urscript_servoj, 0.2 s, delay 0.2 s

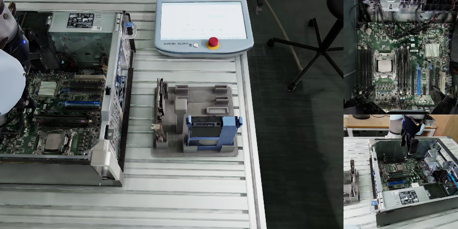R joints 62 -104 121 -107 -90 62, 393 -62 198, 0 0 -100, 100 -1 0, 88. Camera 60 -361 734, 46 2 -89, 2 -100 -1
servoj([1.0786, -1.8089, 2.1052, -1.8749, -1.5782, 1.0905])
rq_move(0)

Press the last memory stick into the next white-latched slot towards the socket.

servoj([1.0783, -1.8214, 2.0729, -1.8342, -1.5769, 1.0909])
